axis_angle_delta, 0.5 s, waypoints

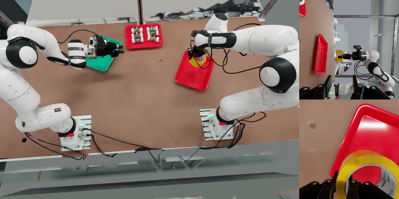R 415 -357 199, 0 19 -98, -4 -98 -19, 23. L 478 137 265, -1 -100 -1, 0 -1 100, 46. Camera -226 -9 1128, 35 -2 -94, -7 -100 -1

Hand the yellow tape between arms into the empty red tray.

right position: 0.2 -3.1 -12.1; rotation: -0.99 -0.02 0.11 11.2; gripper: 0.0
left position: 0.2 -0.1 -0.1; rotation: -0.60 0.28 0.75 0.3; gripper: 4.6
